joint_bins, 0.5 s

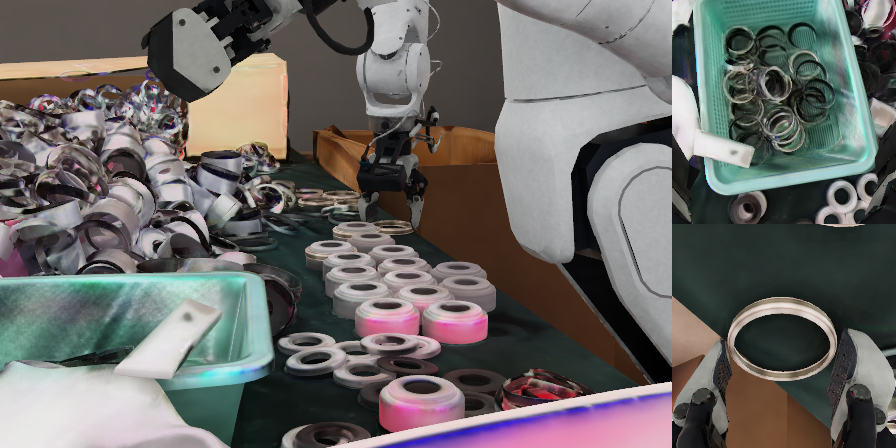R joints -50 -11 -10 -119 -52 7 46, 119 -327 11, 0 0 -100, 87 -50 0, 70. L joints 87 -76 -113 -116 58 -24 -64, 461 357 282, 80 -20 -57, -23 -97 2, 120. Camera 472 1114 317, -18 -96 -20, -98 18 0

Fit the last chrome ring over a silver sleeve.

135 145 133 102 131 126 142 116 128 128 128 128 128 128 128 255
